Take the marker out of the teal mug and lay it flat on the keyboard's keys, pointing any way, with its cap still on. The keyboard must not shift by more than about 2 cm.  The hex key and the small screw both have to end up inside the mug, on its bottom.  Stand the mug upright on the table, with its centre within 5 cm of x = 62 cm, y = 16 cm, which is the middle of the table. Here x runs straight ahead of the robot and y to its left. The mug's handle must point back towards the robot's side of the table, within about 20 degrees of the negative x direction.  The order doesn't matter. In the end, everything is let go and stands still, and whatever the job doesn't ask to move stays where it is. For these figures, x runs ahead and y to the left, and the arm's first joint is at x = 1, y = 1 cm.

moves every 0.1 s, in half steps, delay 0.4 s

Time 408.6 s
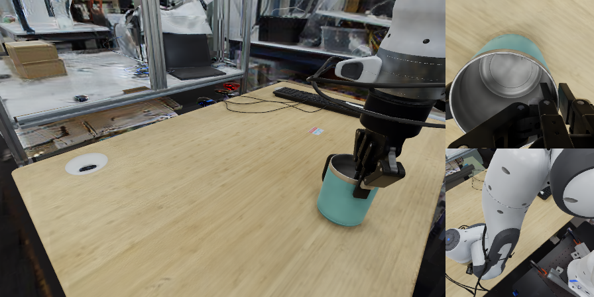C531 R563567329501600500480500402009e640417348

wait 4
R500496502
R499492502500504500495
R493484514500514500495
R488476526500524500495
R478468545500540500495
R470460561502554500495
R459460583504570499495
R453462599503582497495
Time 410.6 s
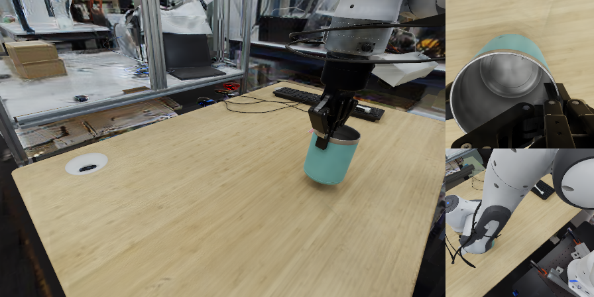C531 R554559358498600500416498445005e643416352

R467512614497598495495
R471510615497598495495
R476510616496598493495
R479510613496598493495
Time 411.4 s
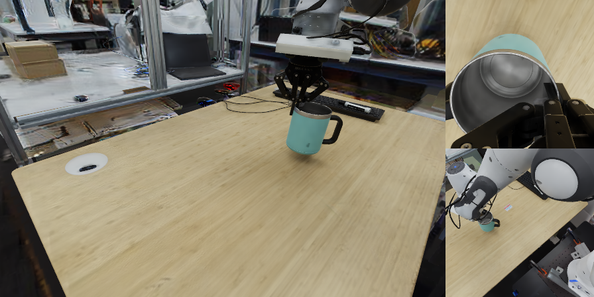C531 R549559397497600500409497541005e639423359

R484532550496552493495
R483536531498540492495
R481538515498524492495
R483540504497514495495
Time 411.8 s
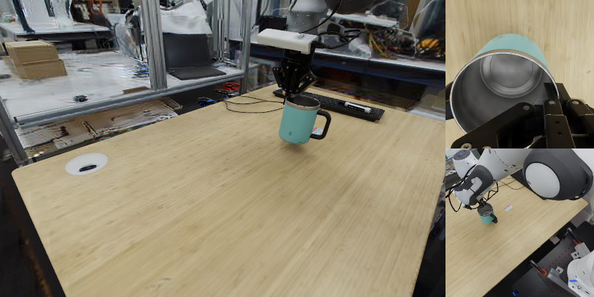C531 R550559413497600500436497577005e637427362

R484534496497508495495
R484530496497506495495
R484522496499504496495
R484518496
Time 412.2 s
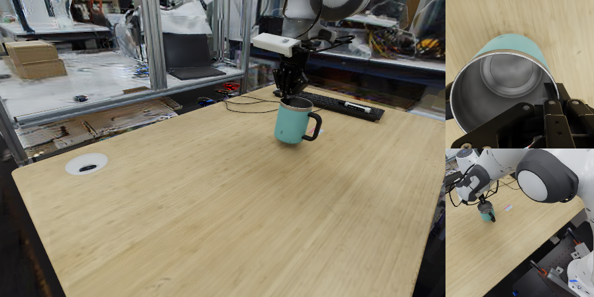C531 R550563420497600501452498588005e633431364

R484514496
R485512498
R485510498
R485510498
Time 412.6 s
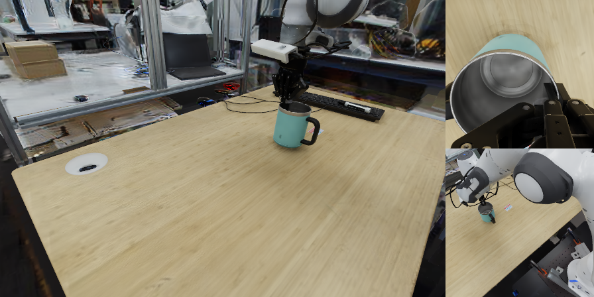C531 R550566419498600500454499589005e632433364

R485510498
R491508496
R498504499
R502504500
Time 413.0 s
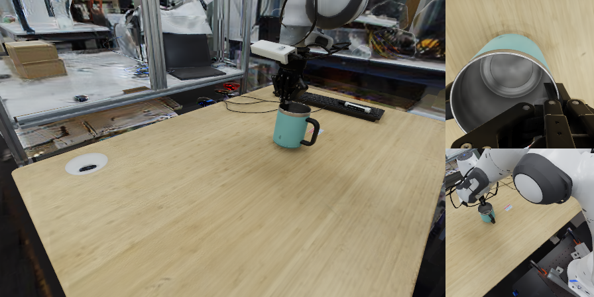C531 R549566419498600500454499589005e632434364

R504504499
R504504499
R504504499
R504504499
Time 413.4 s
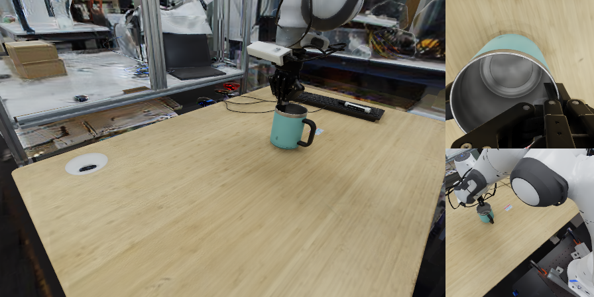C531 R547567419499600500454499589005e630435364

R504504499
R504502499
R504502499
R504502499
R504502499
R504502499
R504502499
R504502499
R504502499
R504502499
R504502499
R503502497
R503502497
R503502497500500498523
R503502497500500498523
R501502498500500500521
R496494501500500502512
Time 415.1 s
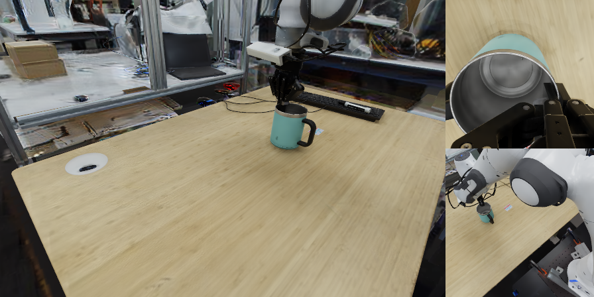C531 R548567419499600500455500589005e630435364

R493480504
R493468504
R496446501
R503426497
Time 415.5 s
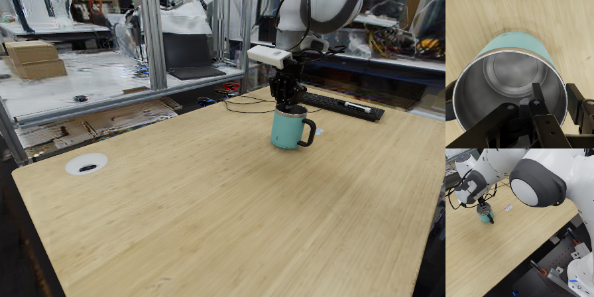C531 R549569418501600499455501589027e630436364

R521402486
R542384477
R558384467500498500540
R569390462500498500540
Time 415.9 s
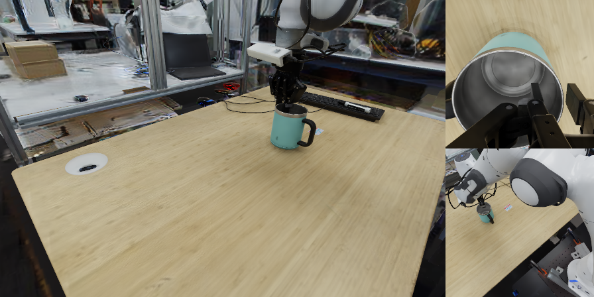C531 R548567419500600499455500589028e631435364

R567414462500498498540
R562434468500498498540
R546460478501498498537
R531476486502498500527
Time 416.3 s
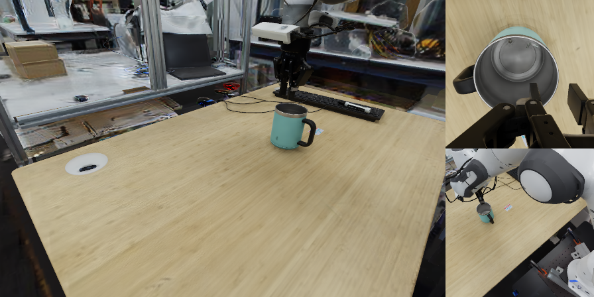C531 R551554418499600500455500589036e636427361

R521486493502498500518
R514488499502498500508
R509488502
R507488502
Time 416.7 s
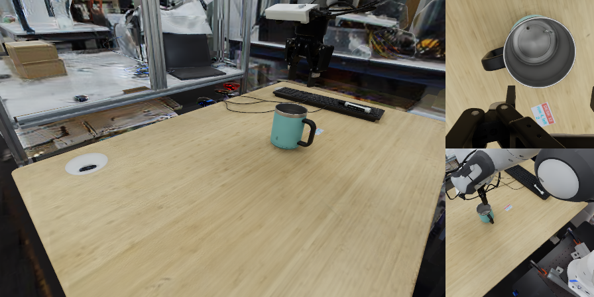C531 R557545414499600499455501590075e643419357

R507488502
R504490501
R502494501
hold
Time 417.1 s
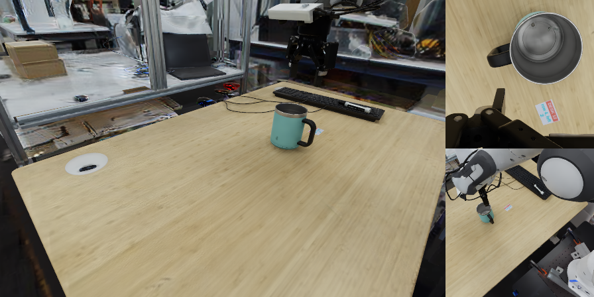C531 R558545413500600498455501590088e644418356

hold
hold
R498504500
R496502501
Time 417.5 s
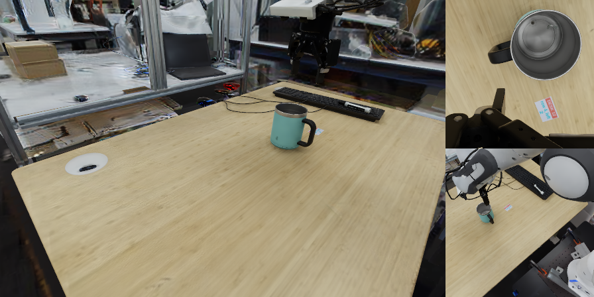C531 R559543413500600499455501589088e645417356

R496502501
R496502501
R497502503
R497502503
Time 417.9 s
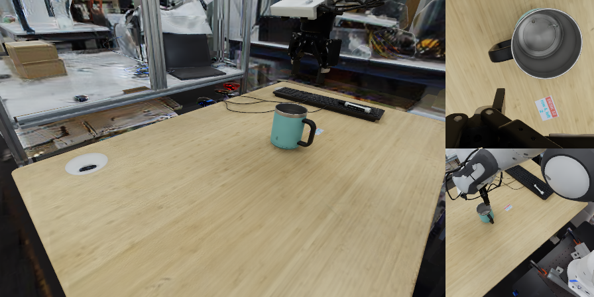C531 R560543413500600499455501589088e645417356

R497502503
hold
hold
hold
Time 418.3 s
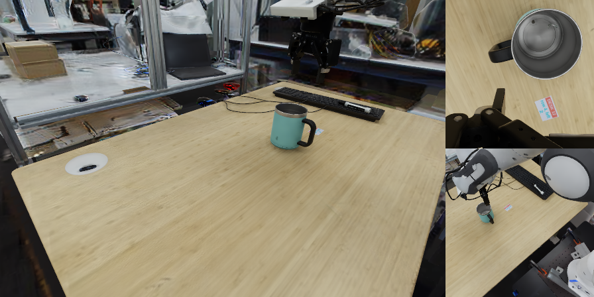C531 R559543413500600499455500589088e645417356

hold
hold
hold
hold
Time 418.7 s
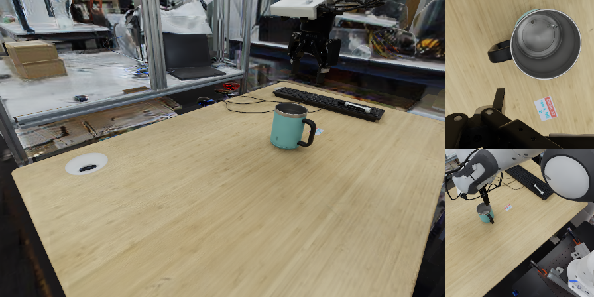C531 R559543413500600500455500589088e645417356

done
